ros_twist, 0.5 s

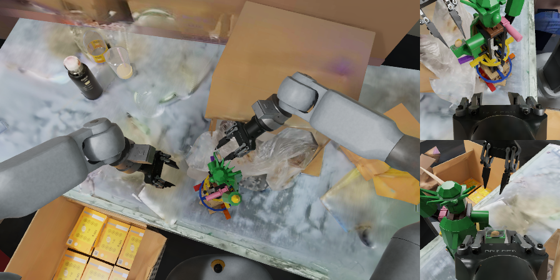R 444 -5 230, -27 65 -71, 93 36 -3, 40. L 387 130 210, -6 -48 -88, -97 22 -5, 50. Camera 151 36 1158, 34 -1 -94, -4 -100 0

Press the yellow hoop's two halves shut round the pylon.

right_twist: {linear: {x: 0.013, y: -0.055, z: 0.062}, angular: {x: 0.03, y: -0.06, z: 0.01}}
right_gripper: {position: 0.041}
left_twist: {linear: {x: 0.004, y: -0.009, z: -0.010}, angular: {x: -0.16, y: -0.22, z: -0.10}}
left_gripper: {position: 0.024}
